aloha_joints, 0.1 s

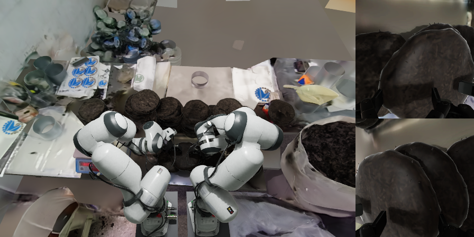R joints -56 27 48 -159 66 171 -67, 319 -106 122, 7 46 -88, -17 -87 -47, 80. L joints 58 38 -47 -156 22 168 1, 340 23 124, -12 -44 -89, -14 -88 45, 77. Camera -189 16 1408, 53 -1 -85, -1 -100 0
[1.004, 0.669, -0.823, -2.716, 0.384, 2.941, 0.023, 0.86, -0.971, 0.475, 0.832, -2.774, 1.146, 2.982, -1.161, 0.89]

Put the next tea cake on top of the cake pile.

[0.958, 0.751, -0.807, -2.684, 0.393, 2.984, 0.036, 0.85, -0.944, 0.553, 0.836, -2.727, 1.147, 2.976, -1.163, 0.88]
